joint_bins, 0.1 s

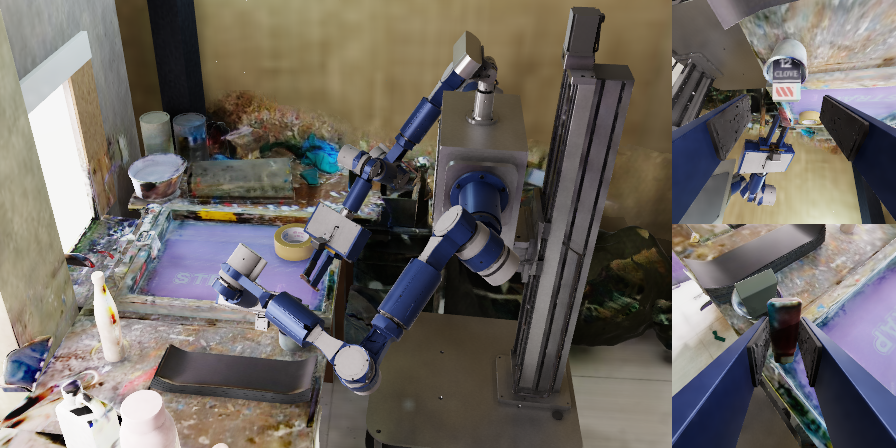R joints -58 102 35 -99 13 85 14, 369 113 248, 42 52 -75, 78 -63 0, 25. L joints -132 -46 131 -94 -100 86 -116, 408 283 291, -17 -68 -72, 98 -18 -6, 68. Camera 110 1492 1367, 12 -82 -56, -99 -14 0

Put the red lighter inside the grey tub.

128 127 128 128 129 128 127 24 128 128 128 128 128 128 128 202
